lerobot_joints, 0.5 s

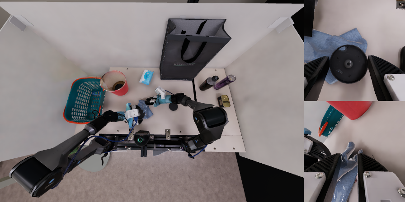R joints 14 114 -50 91 60 -98, 297 14 53, 3 91 -41, 66 -33 -67, 29. L joints -27 76 -28 -58 32 100, 193 66 50, 17 -60 -78, -98 -19 -6, 72. Camera 110 -25 690, 28 0 -96, 1 -100 0
{"right_j1.pos": 14.2, "right_j2.pos": 113.9, "right_j3.pos": -50.1, "right_j4.pos": 91.4, "right_j5.pos": 60.3, "right_j6.pos": -98.0, "right_grip.pos": 31, "left_j1.pos": -27.2, "left_j2.pos": 75.8, "left_j3.pos": -27.9, "left_j4.pos": -57.9, "left_j5.pos": 31.9, "left_j6.pos": 99.7, "left_grip.pos": 76}

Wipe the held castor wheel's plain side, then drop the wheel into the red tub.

{"right_j1.pos": 14.4, "right_j2.pos": 114.3, "right_j3.pos": -49.8, "right_j4.pos": 90.7, "right_j5.pos": 59.1, "right_j6.pos": -97.8, "right_grip.pos": 30, "left_j1.pos": -27.0, "left_j2.pos": 76.1, "left_j3.pos": -27.8, "left_j4.pos": -57.7, "left_j5.pos": 33.0, "left_j6.pos": 100.3, "left_grip.pos": 58}
